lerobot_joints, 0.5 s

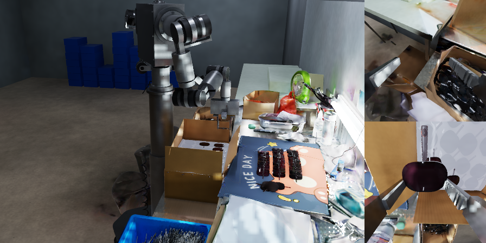R joints 102 -91 48 97 7 -106 -14, 266 -310 276, 1 0 -100, -84 54 -1, 57. L joints -80 -90 107 -97 22 42 -24, 509 432 291, 75 1 -67, -1 -100 -3, 78. Torso joints 367. Base. Camera -564 -1798 923, 35 87 -34, 93 -37 0
{"right_j1.pos": 102.2, "right_j2.pos": -91.0, "right_j3.pos": 47.9, "right_j4.pos": 97.1, "right_j5.pos": 7.4, "right_j6.pos": -106.2, "right_j7.pos": -13.9, "right_grip.pos": 73, "left_j1.pos": -80.1, "left_j2.pos": -90.1, "left_j3.pos": 106.7, "left_j4.pos": -96.9, "left_j5.pos": 22.4, "left_j6.pos": 42.2, "left_j7.pos": -24.4, "left_grip.pos": 100, "t1.pos": 367.0, "forward.pos": 0.0, "left.pos": 0.0, "turn_left.pos": 0.0}

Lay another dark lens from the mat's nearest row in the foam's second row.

{"right_j1.pos": 87.6, "right_j2.pos": -93.3, "right_j3.pos": 40.6, "right_j4.pos": 88.3, "right_j5.pos": -4.0, "right_j6.pos": -88.7, "right_j7.pos": -8.5, "right_grip.pos": 59, "left_j1.pos": -80.1, "left_j2.pos": -90.1, "left_j3.pos": 106.7, "left_j4.pos": -96.9, "left_j5.pos": 22.4, "left_j6.pos": 42.2, "left_j7.pos": -24.4, "left_grip.pos": 100, "t1.pos": 367.0, "forward.pos": 0.0, "left.pos": 0.0, "turn_left.pos": 0.0}
